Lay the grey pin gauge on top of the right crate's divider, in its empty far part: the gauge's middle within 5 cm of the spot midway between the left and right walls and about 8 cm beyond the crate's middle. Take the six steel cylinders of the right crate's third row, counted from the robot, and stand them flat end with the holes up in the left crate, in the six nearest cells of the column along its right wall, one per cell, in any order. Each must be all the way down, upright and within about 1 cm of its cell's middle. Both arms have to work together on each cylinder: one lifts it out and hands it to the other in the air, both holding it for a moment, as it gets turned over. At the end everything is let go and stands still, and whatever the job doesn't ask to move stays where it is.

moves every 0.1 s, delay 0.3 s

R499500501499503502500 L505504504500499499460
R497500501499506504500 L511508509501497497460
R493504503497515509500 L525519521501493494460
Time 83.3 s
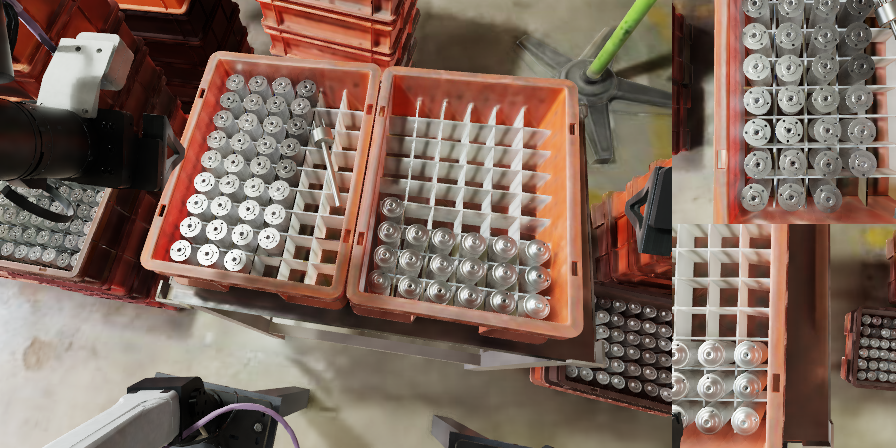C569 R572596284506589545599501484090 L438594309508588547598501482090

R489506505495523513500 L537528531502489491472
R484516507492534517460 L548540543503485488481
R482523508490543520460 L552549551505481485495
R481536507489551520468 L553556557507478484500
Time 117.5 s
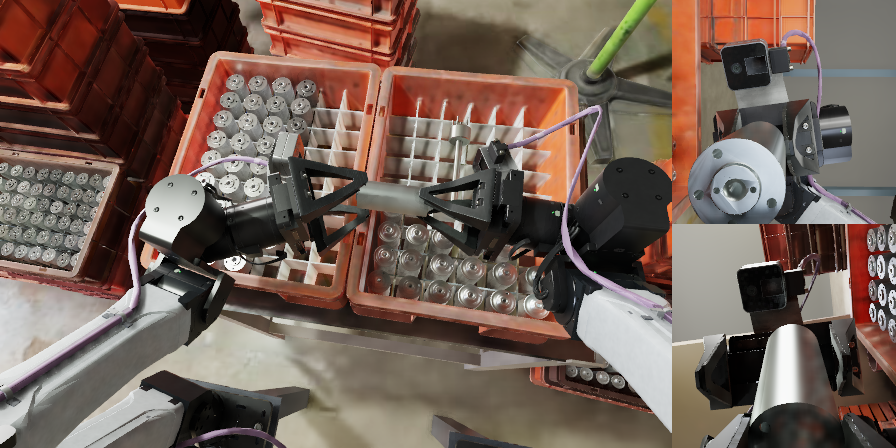C569 R514612297403502525498599486034 L499608298597501523500400502087

R500481496514498499490
R500482496513498499490
R500483496513498499490
R500483496513498499490
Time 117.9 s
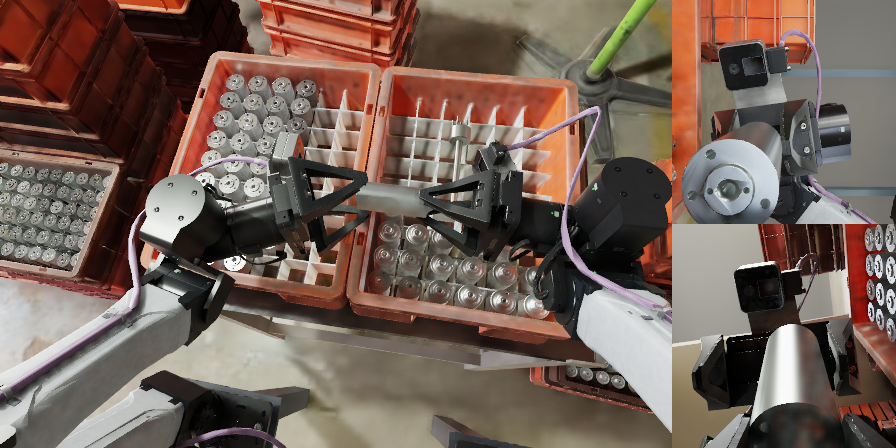C569 R514613297403502525498599486034 L499609298597501523500400502087

R500483496513498499490 L500502502
R500484496513498498490 L501504504
R500484496513498498490 L501505506
R500484496513498499490 L501502506
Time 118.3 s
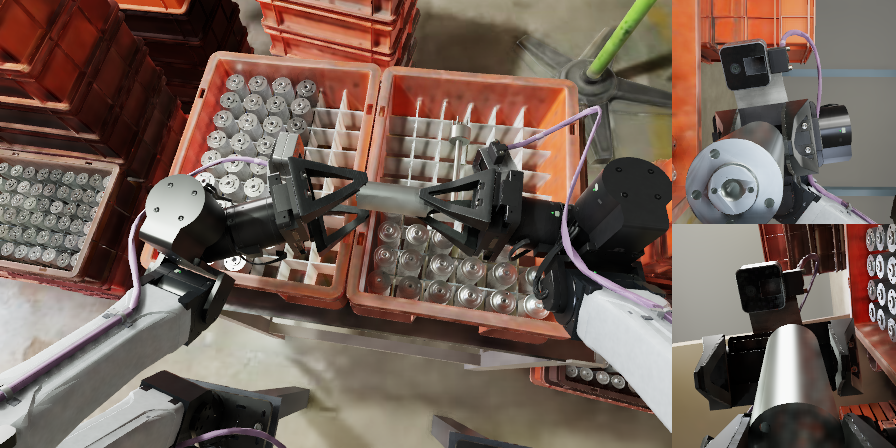C569 R514612297403502525498599486034 L499609298597501523500400502087

R500481496514498499490 L500498504
R500480497515498499490 L500495502
R500482496514498499490 L500494502
R500483496513498499490 L500495502
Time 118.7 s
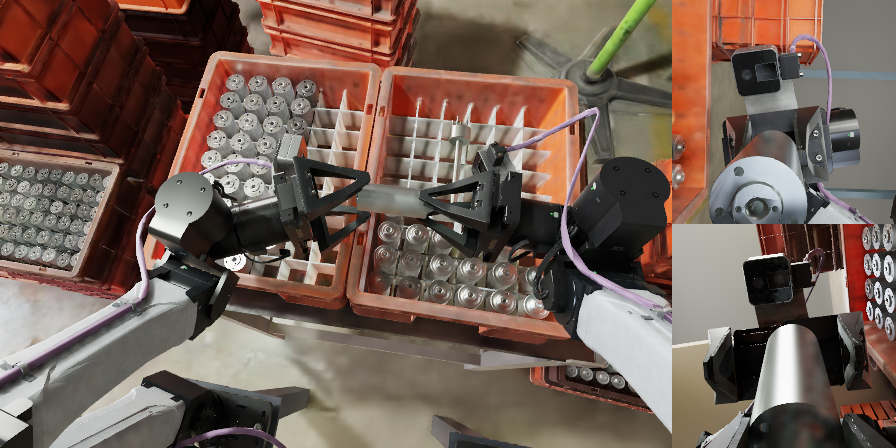C569 R514613297403502525498599485034 L500612300597502523501400504087

R500484496513498499490 L499495502
R500485496513498498490 L500496502
R500485496513498498490 L499496502
R500485496512498498490 L500496502
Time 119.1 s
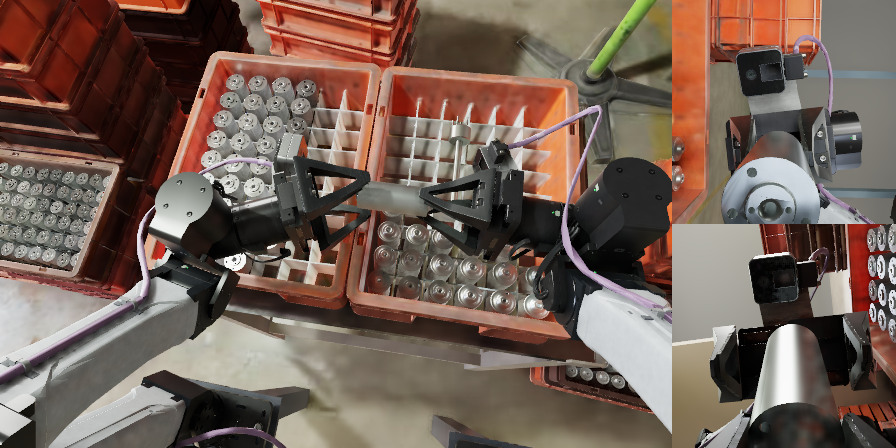C569 R514612297403502525498599487034 L500611300597502523501400503087

R500483496513498499490 L499496502
R500481497514498499490 L499496502
R500480497515498499490 L500496502
R500481496514498499490 L500496501
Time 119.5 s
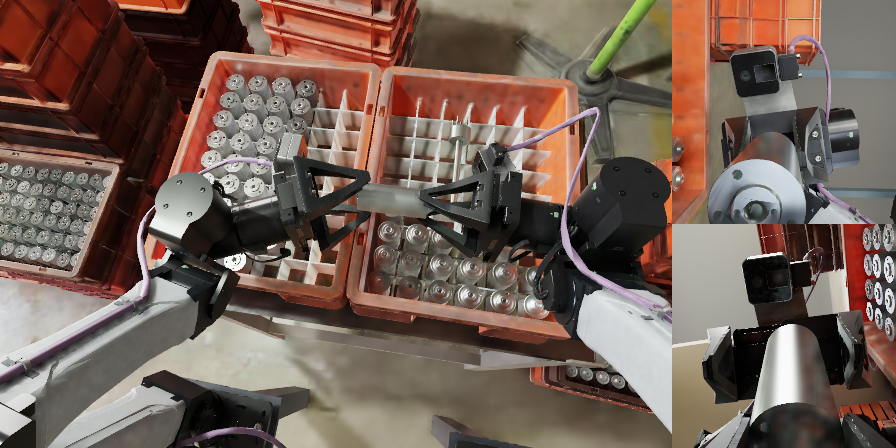C569 R514613297403502525498599485034 L500611300597502523501400503087

R500482496514498499490 L500496501
R500483496513498499490 L499496502
R500484496513498499490 L499496502
R500485496513498499490 L499496502
